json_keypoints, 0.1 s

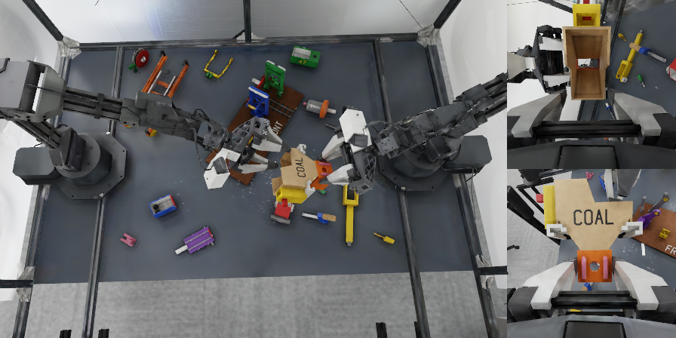R -99 -163 238, -20 78 -59, 97 7 -23, 44. L -61 -66 250, -26 -91 -32, -24 38 -89, 61. Camera -319 -13 968, 30 1 -95, -2 -100 -1
{"right": {"points": [-75.0, -257.1, 308.8, -129.8, -165.6, 245.1, -67.7, -161.1, 230.3]}, "left": {"points": [-30.0, 43.2, 287.6, -70.8, -51.1, 213.5, -51.5, -81.6, 286.0]}}

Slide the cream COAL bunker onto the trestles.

{"right": {"points": [-74.9, -257.1, 308.7, -108.3, -164.1, 239.8, -88.9, -162.7, 235.1]}, "left": {"points": [-32.1, 34.2, 284.7, -73.0, -60.1, 210.4, -53.6, -90.8, 283.6]}}
